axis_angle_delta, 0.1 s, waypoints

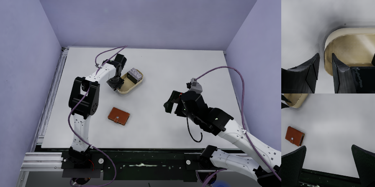R 219 -128 202, 75 26 -61, 2 -93 -37, 86. L 414 169 33, 25 17 -95, 71 -70 6, 23. Camera -165 54 957, 51 -3 -86, 1 -100 4

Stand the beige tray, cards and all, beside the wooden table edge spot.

left position: -0.2 0.1 -1.1; rotation: -0.29 0.55 -0.78 1.8; gripper: 1.4
